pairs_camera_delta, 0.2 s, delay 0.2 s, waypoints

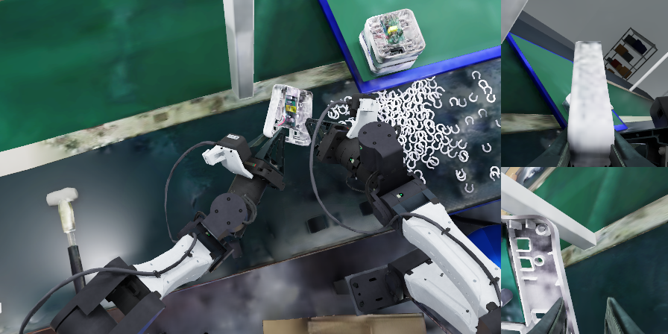R 125 -80 948, -54 -55 64, 75 3 66, 27. L 44 -58 901, 45 -87 19, 67 19 -71, 22. Camera 1047, 0 -25 -97

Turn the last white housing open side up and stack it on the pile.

R: position x=-7 y=-10 z=-5 rotation rx=+3.0 ry=-1.1 rz=+1.5 grip=-1 | L: position x=+0 y=+0 z=+0 rotation rx=+0.2 ry=-0.1 rz=+0.1 grip=-22
